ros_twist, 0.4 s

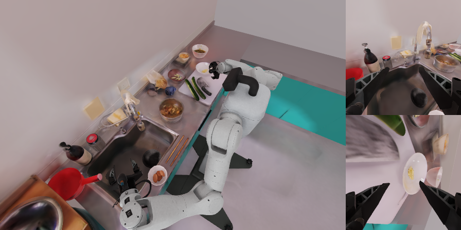R 330 -577 94, 52 -43 -74, 57 -47 68, 82. L 356 501 264, 82 -49 -29, -51 -86 1, 82. Camera 24 552 993, 31 -48 -82, -84 -54 -1

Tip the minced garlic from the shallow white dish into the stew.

right_twist: {linear: {x: 0.007, y: -0.005, z: -0.009}, angular: {x: -0.01, y: -0.01, z: 0.00}}
right_gripper: {position: 0.060}
left_twist: {linear: {x: 0.000, y: 0.000, z: 0.000}, angular: {x: 0.00, y: 0.00, z: 0.00}}
left_gripper: {position: 0.082}
